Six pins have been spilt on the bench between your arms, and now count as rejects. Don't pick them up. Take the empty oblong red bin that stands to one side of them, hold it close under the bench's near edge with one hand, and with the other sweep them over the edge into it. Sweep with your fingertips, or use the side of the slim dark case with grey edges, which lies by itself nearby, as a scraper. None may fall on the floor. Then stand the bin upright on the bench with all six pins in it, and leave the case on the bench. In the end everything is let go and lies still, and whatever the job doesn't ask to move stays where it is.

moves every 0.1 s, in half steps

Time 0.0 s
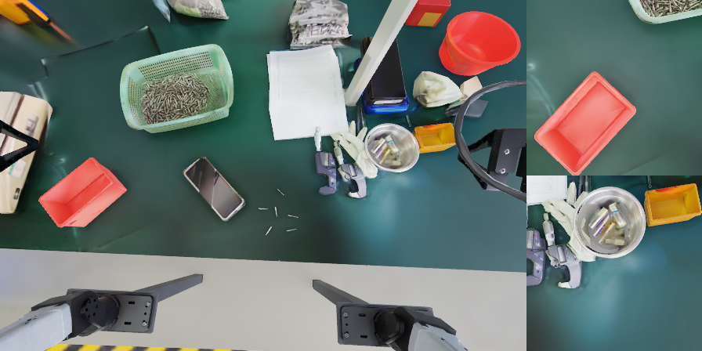C572 R577578281501587550600499499098 L400583290499590543600503497098

R487506500500498500500 L500504500
R474512499497494499500 L499508498500504500500
R444526497497488499500 L497516497500508500500
R416532499497484497500 L495520498504512500500
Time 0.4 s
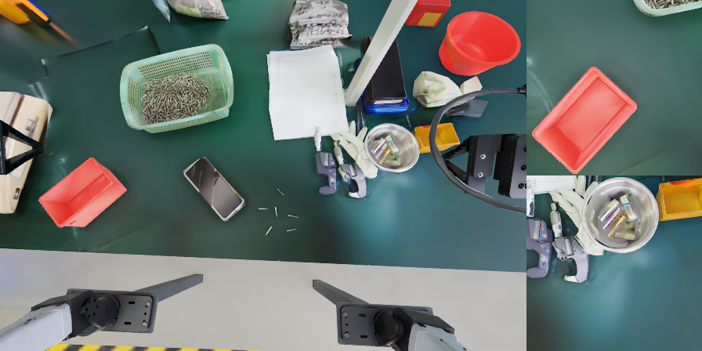C572 R571582280498589546600499505098 L399586289499591541600503496098

R392544495497480497500 L493526494506520500492
R381550495497480497500 L496530489509526501492
R378554494494480496500 L498538488511534500490
R378554494494482496500 L498546488511538500493
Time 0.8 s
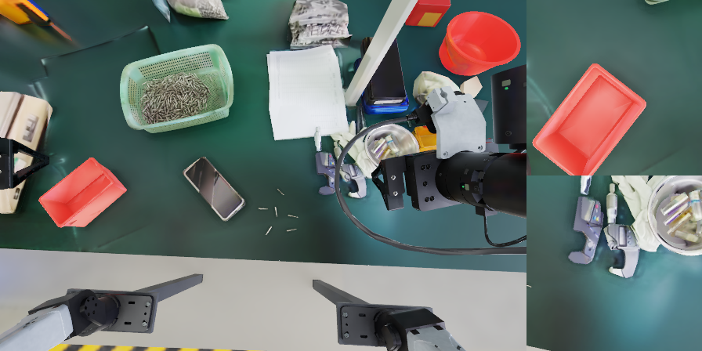C572 R549592279491591541597499524098 L397594288503591541599503486087

R380556498494484496500 L497554486510544498490
R379564500494484496500 L500556487511548500493
R377568501492484496500 L500556489513550500490
R375566497492482495500 L502554489513550500493
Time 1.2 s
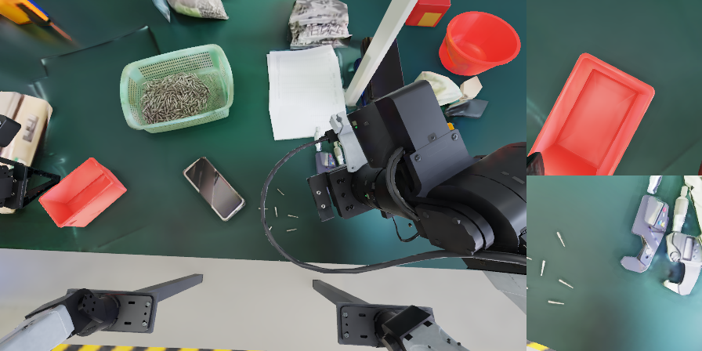C572 R527602279487593535592498539098 L395607285511591540595502468073

R375564497492480495500 L500554489515550501490
R373564498492480496500 L501554491515552501493
R371562498493478498500 L499552492515550501490
R366556501495476498500 L500552494515550501493
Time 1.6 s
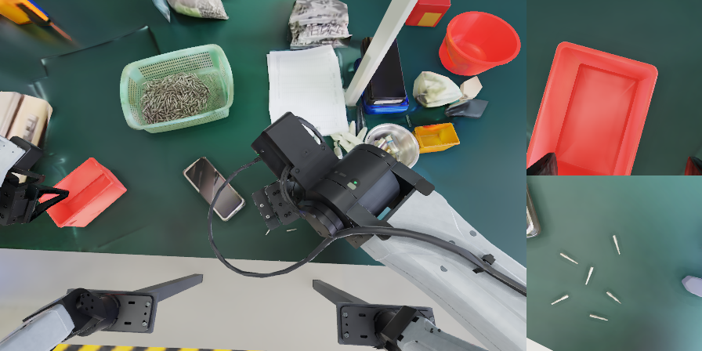C572 R507616277487596526586498552098 L393618283519590539586504449060

R360548503496476501500 L499550496513544500492
R355542505497474503500 L501548497512540498495
R365538503495476504500 L500536500512534498495
R371534503496476506500 L501530502512530498500
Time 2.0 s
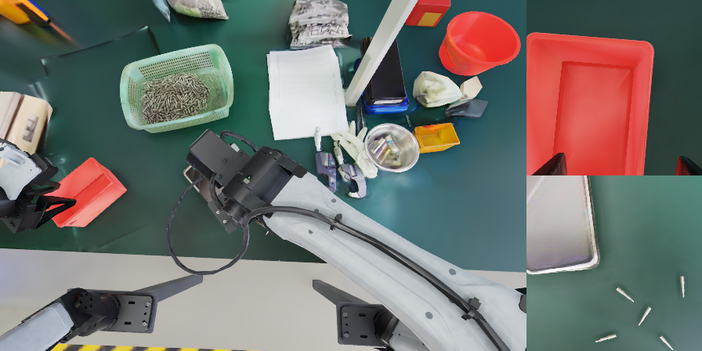C572 R486627277488597519578497563098 L393626281526589536576504436052

R398520501498480507500 L501518504512524498500
R422508501499484509500 L503510503509518497500
R449494502501488508500 L504502505509512497500
R463488503503492508500 L505500507508508497500
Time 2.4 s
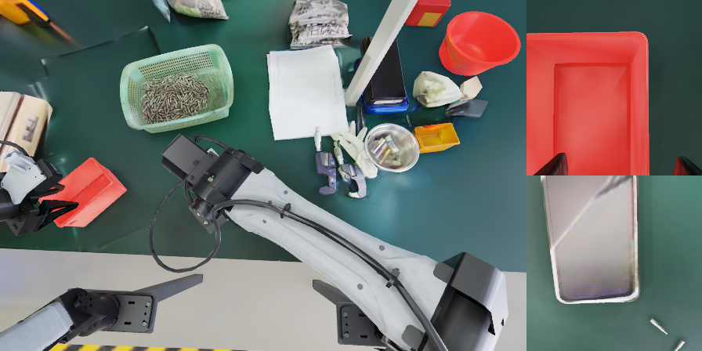C572 R478631278486598517574499567098 L393629280528589536571506430052

R471486502503494508500 L505498507507504495500
R475488501502494506500 L503498508507502495500
R475488501502494506500 L503498508507502495500
R475488501502494506500 L505498507505502496500
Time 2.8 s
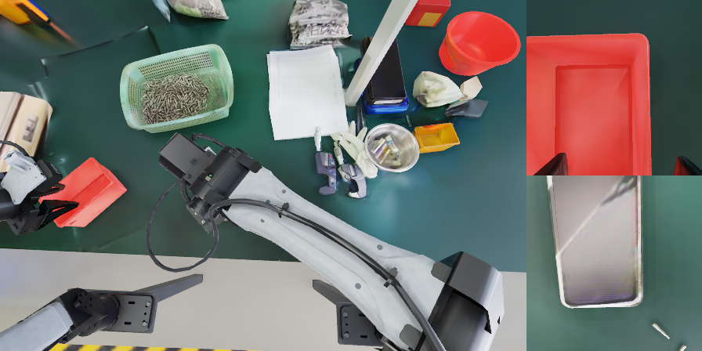C572 R476630278485597517574500567098 L393629281529588537570506429052

R482492498501494504500 L504498505
R491496499 L503498503
R496498500
hold
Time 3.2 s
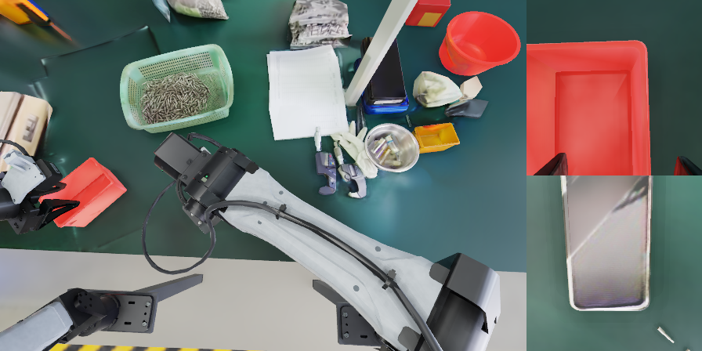C572 R475630278483597517572501569098 L393628281530588538570506429052

hold
hold
hold
R492508507 L498504494
R487516516 L498508490
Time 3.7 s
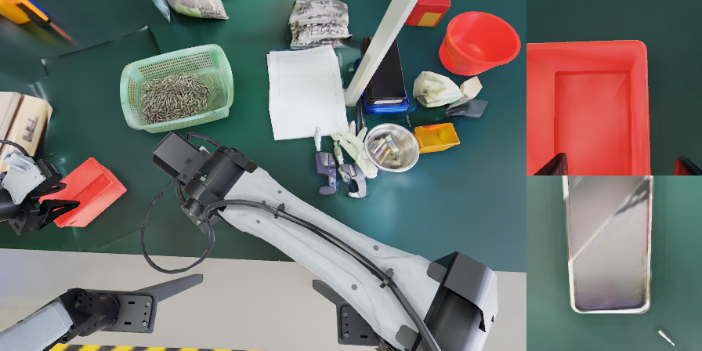C572 R474630278483597517572501569098 L393629281531588537570506429052

R472530529 L496518478502498499500
R463542539502502499500 L498522471503496501500
R460548547 L498528471
R463550550 L499530479506500504500
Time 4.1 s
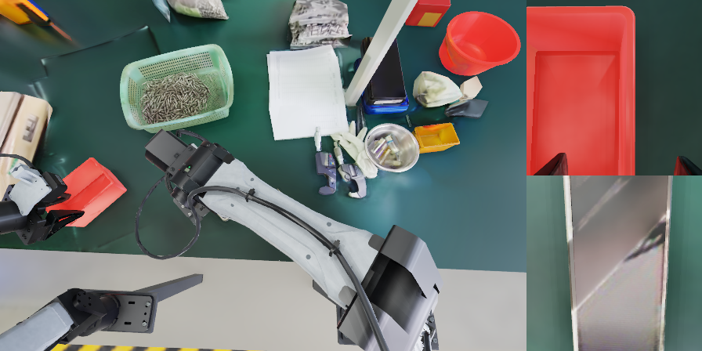C572 R466637284483597517572501570098 L393635276530588538572505431052

R473554542 L500534487
R483558536 L502534493
R499558522 L501528497
R506556515 L501524497
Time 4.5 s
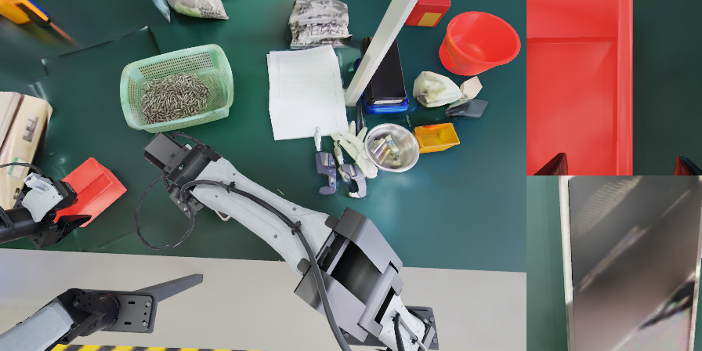C572 R460646288481596519571501570098 L392641275529587540572508431052

R516544509 L501518497
R526546501496504495500 L501514497
R528538500495504493500 L502508499499500498487
R527532498495504493500 L502504499499500498487
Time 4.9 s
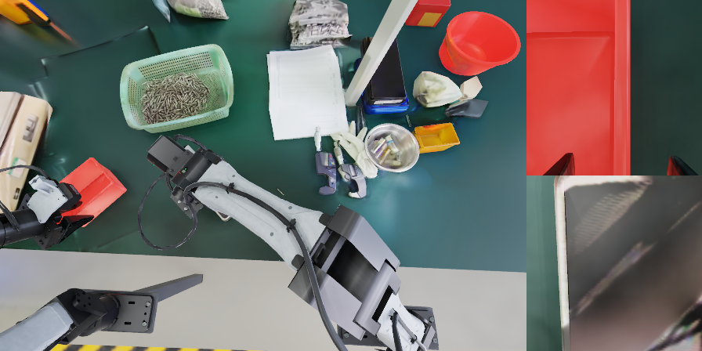C572 R460649288480596520571501570098 L393643275529587539572507431042

R526524501495504493500 L500500500499500498493
R526522501495504493500
R526522501495504493500
R526522501495504493500
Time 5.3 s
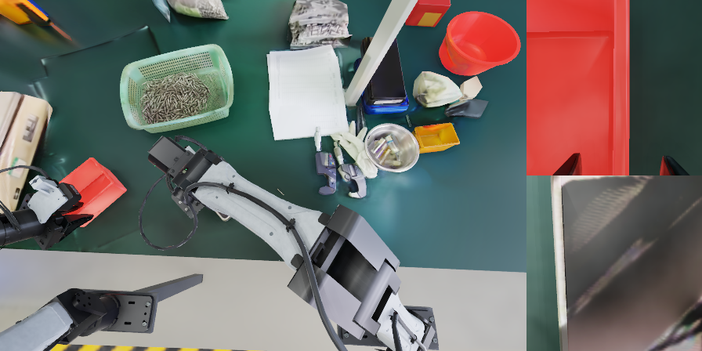C572 R460650288480596519571501570098 L393643275530587539572507431038

R524520502496504495460 L500498500500500500463
R516512503497504497460 L500498500500500500463
R506506500497502499460 L500498500500500500487
R504504499499500498460
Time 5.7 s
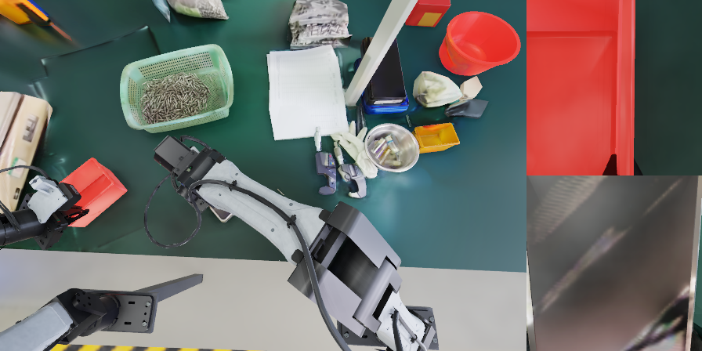C572 R462651289482597518572501569073 L393643275530587539572507431003

R504504499499500498460
R504504499499500498460
R504504499
R504504499
R504504499
R504504499
R504504499
R504504499
R504504499
R504504499
R504504499
R504504499
R504494499 L499486503
R504486499 L499474503
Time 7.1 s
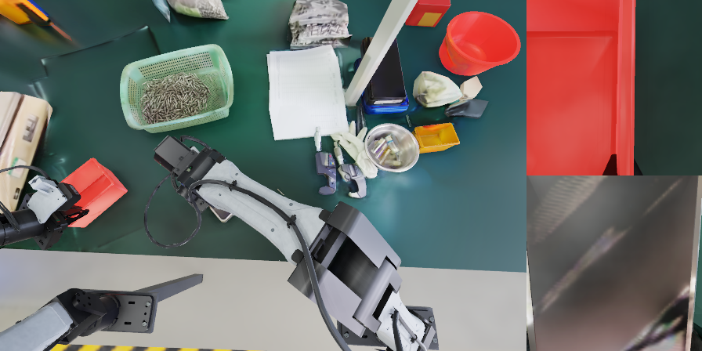C572 R462651289482597518572501569073 L393643275531587538572505431003

R503466501 L519458495501504502499
R506446504500498500490 L537446491504508505499
R524436513501486504490 L575450477507518506499
R533426526505476509490 L605464467507524506499
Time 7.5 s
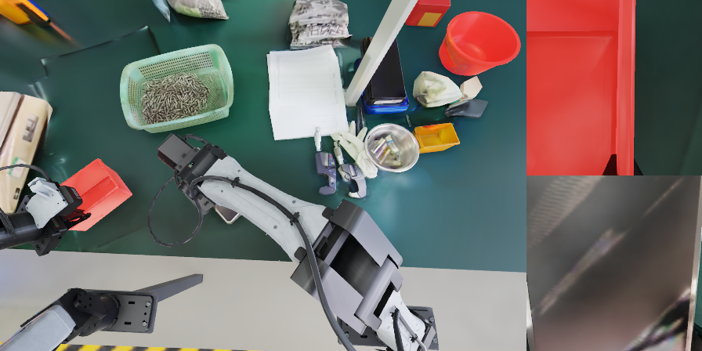C572 R467651288485598513570501571073 L402635272533587537566507425003

R557422534508462510490 L628482455503528503499
R570418540509452512490 L639498438496526500499
R573416541511444513490 L638504434491522499499
R568416541512438515490 L636504435489516500499
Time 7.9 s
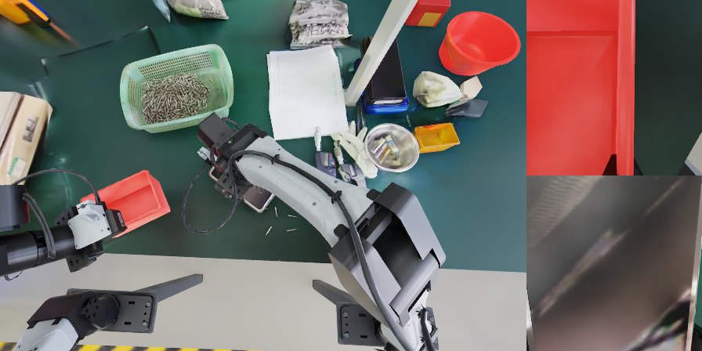C572 R484650293486599506556503583073 L428631262541586531542512410003

R564422536513434517490 L630506435487510500499
R563428537513432519490 L623508440487504500499
R563438537513432519490 L615514436488498502499
R564442536513432519490 L610518434489496506499
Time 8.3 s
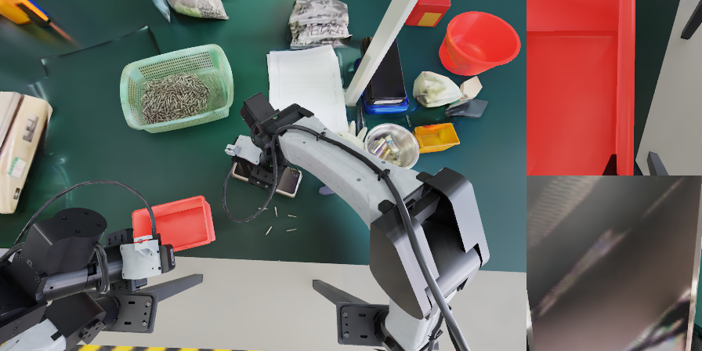C572 R500650298483599499531506595073 L454629249549585520521511403003

R550448533513438519490 L605524431490494508499
R537452531515444518490 L604522434495494508499
R509462524517458517490 L607510437500496504499
R492476514514470516490 L616498440504500500499
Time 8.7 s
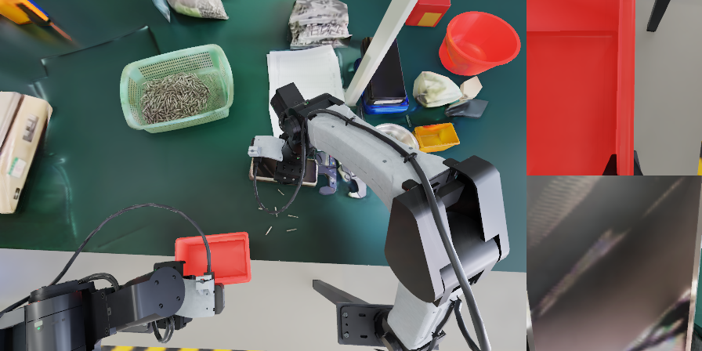C572 R509651301480598494509508599073 L472635233545589509509506401003

R485486510513482512490 L627490440505504496499
R483492513511490513490 L630490435505506496499
R483496511508494510490 L618504439505508496499
R484498508505496509490 L607516443506508493499
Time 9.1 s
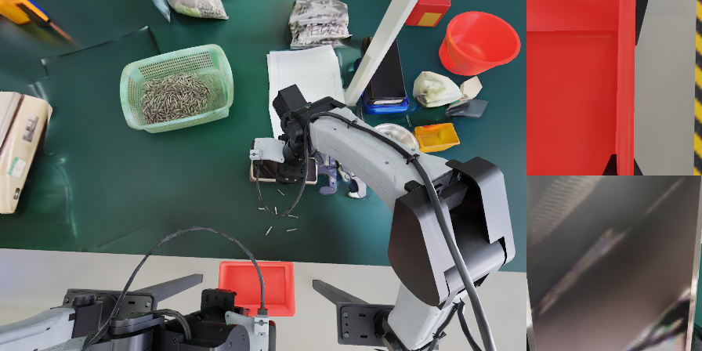C572 R509651301478598497505505600073 L493636221546589504498506400003

R486498507505496509490 L573556467505504496499
R485496506505496507490 L545586483505500496499
R487496505503498508490 L516616498506496500499
R487496505503498508490 L487646500505496507499
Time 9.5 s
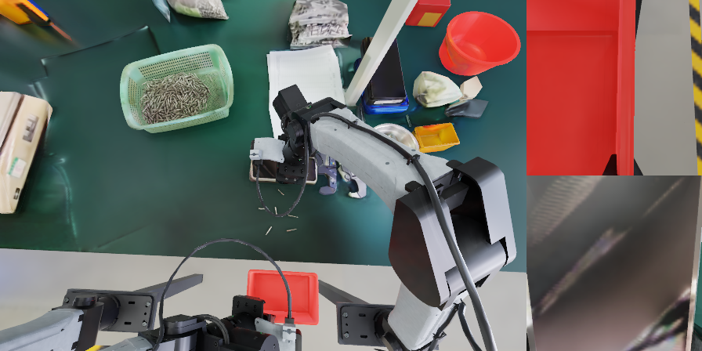C572 R509651301478597497504504600073 L504649217552586503496506400003

R487496505503498508490 L475650503506496511499
R487498505502498506490 L474638503506496511499
R487496505502498506490 L478606510505496509499
R487496505503498508490 L479582518505496507499
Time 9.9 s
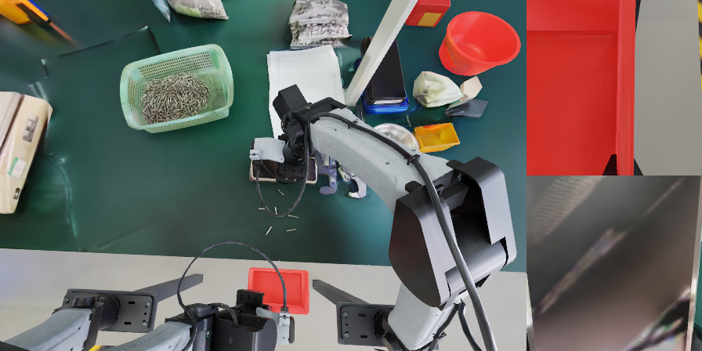C572 R509651301478597497504504600073 L502669217549587503496506400003

R487496505503498508490 L483548534506496504499
R487496505502498506490 L486528548506496504499
R487496505502498506490 L488516549506498504499
R487496505503498508490 L490512538
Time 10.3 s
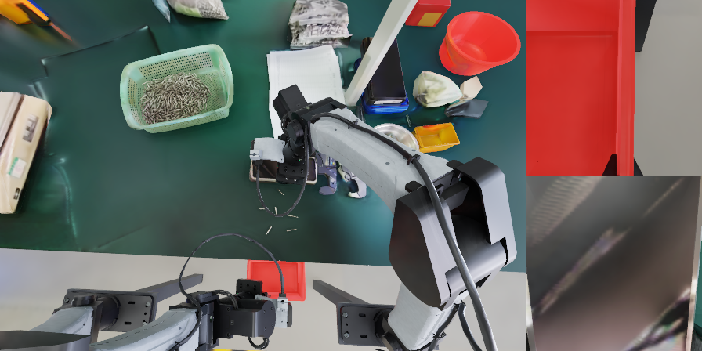C572 R509651301478597497504504600073 L502673223548588505498507400003

R487496505503498508490 L492510518
R486496503502498506490 L493508509
R488496502502498506490 L494508507
R488496502502498506490 L494508507
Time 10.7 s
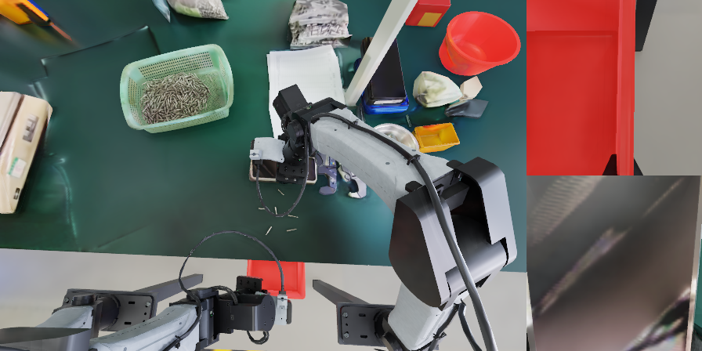C572 R508651302477597498504503600073 L502673224548588505497507400003

R488496502502498506490 L492508507
R488496502502498506490 L492508507
R488496502502498506490 L492508507
R488496502502498506490 L494506507
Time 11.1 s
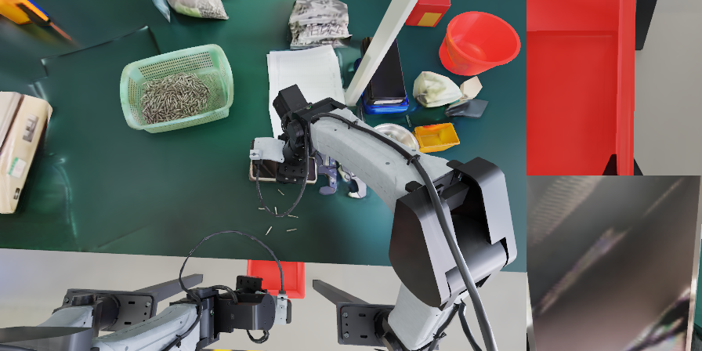C572 R508651302477597498504503600073 L501673224548588505496507400003

R488496502502498506490 L493506505
R488496502502498506490 L495504504
R488496502502498506490 L496504501
R488496502502498506490
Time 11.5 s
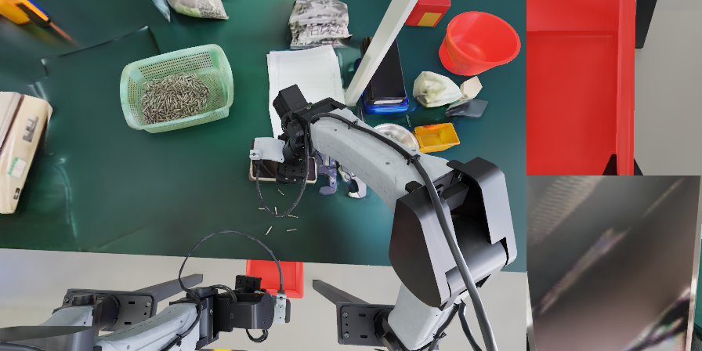C572 R508651302477597498504503600073 L501674225547588505496508400003

R488496502502498506490
R488496502502498506490
R488496502502498506490
R488496502502498506490
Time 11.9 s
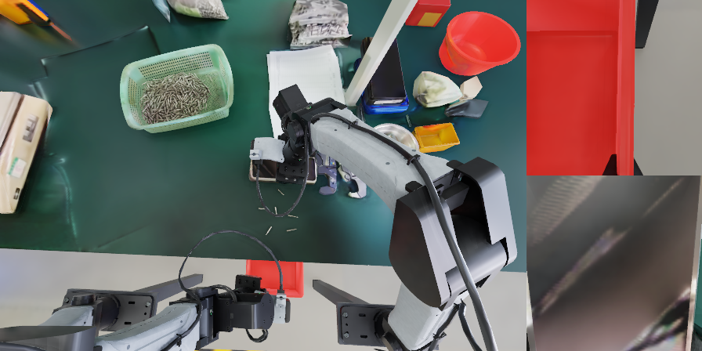C572 R508651302477597498504503600073 L501674225547588506496508400003

R488496496502496506507
R488494490503496508500
R488492474502494510500
R488490457500494511500
